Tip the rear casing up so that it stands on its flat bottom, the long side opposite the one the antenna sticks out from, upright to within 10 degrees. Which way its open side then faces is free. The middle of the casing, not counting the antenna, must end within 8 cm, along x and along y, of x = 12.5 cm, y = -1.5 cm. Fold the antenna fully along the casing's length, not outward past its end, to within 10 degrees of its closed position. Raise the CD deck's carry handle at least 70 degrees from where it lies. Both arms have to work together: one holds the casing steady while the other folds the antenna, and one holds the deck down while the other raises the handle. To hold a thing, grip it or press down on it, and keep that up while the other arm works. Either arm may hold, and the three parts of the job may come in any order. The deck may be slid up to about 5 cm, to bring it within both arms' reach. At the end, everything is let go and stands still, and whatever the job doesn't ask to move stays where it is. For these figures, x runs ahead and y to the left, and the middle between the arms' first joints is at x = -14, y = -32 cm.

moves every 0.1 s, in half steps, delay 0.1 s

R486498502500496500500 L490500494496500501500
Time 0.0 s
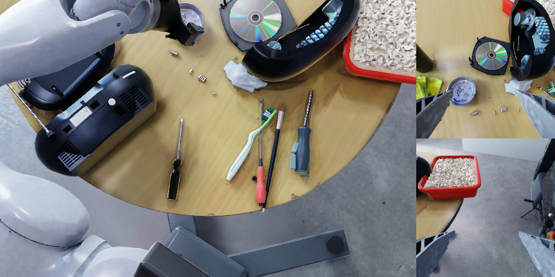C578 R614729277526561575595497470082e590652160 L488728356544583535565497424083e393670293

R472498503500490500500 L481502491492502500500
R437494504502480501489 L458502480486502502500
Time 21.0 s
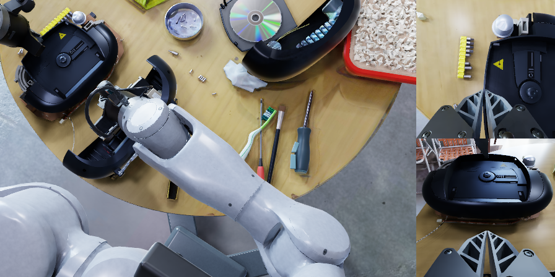C578 R441755325446569548566500575000e536701245 L407755353521596520578496437003e379660272

L506498500
L504496501
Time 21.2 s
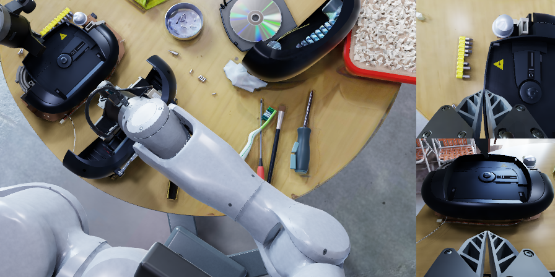C578 R441755325446569548566500575000e536702245 L407755353521596520578496438003e379660272

L504496501
L505496503
L505496503
L505498503
L505498503
L505496503
L505496503
L505496503
L505496503
L505496503
R495508503 L505498503
R489518507 L503498503
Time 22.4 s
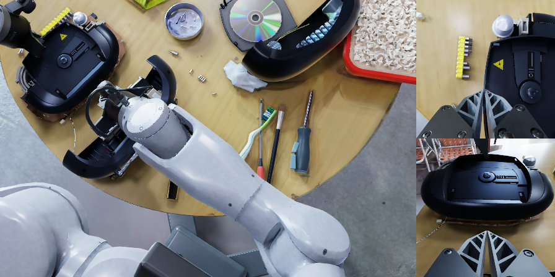C578 R441755326446568548566500575000e536701245 L407755353521596520578496438003e379660272

R482530511500502500500 L502498501
R474534513
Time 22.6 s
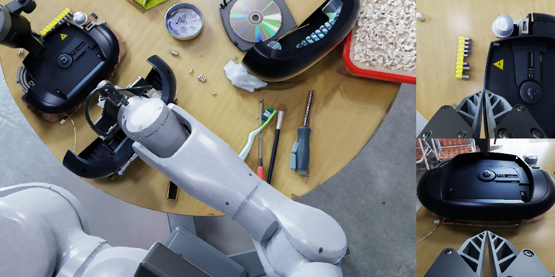C578 R440757326446568549567500575000e535701245 L407755353521596520578496438003e379660272

R473528513
R475518515
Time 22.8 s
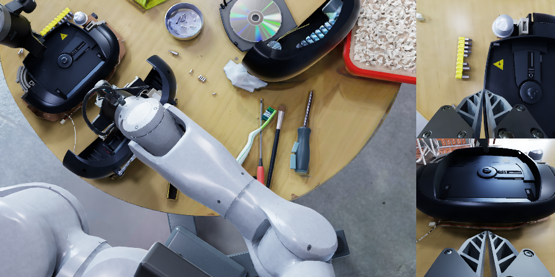C578 R438761328446568549567500574000e531701246 L408755353521596520578496437003e379660272

R481510513
R486508508
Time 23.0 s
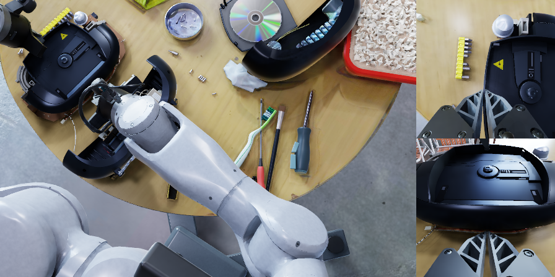C578 R436762330446568549567500574000e528700247 L408755353521596520578496437003e379660272

R491500504
R494494502
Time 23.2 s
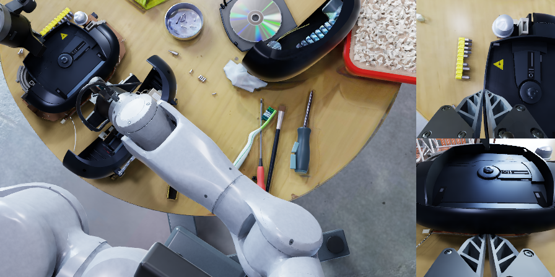C578 R435763330446568549567500574000e526700247 L408755353521596520578496437003e379660272

R498482501
R500472500
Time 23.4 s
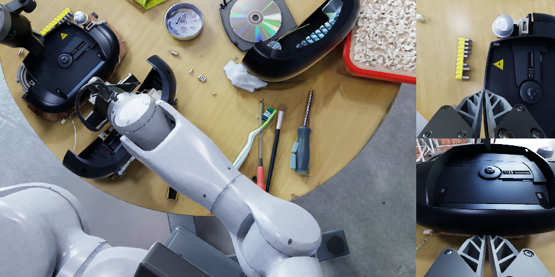C578 R434763330446568549567500574000e525700247 L408755353521596520578496437003e379660272

R499462504503502503500
R499458504506502507500
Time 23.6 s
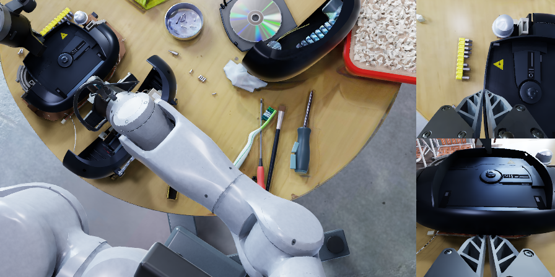C578 R434760330446569549567500574000e527700248 L408755353521596520578496437003e379660272

R495452505509500512500
R496452507512500515500
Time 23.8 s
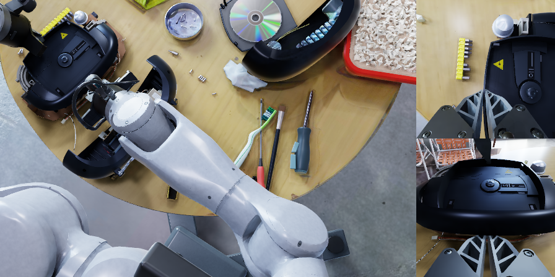C578 R434756330444566551567500574000e529700247 L408755353521596520578496437003e379660272

R493452512515502519500
R491452515518502520500
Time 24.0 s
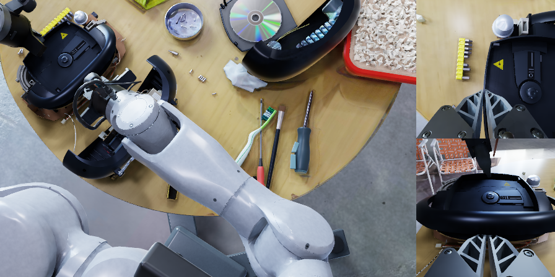C578 R433752330441562553567500574000e530701247 L408755353521596520578496437003e379660272

R488458516517500518500
R484462519517500518500
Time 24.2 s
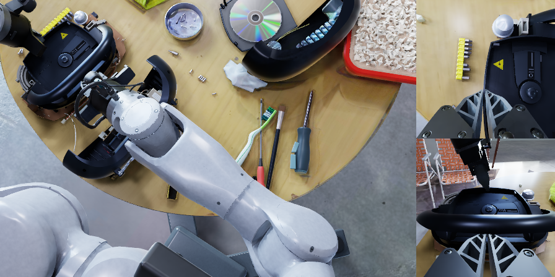C578 R432746332437552558567500574000e532702245 L408755353521596520578496437003e379660272

R480466520512500515500
R479472522509502512500
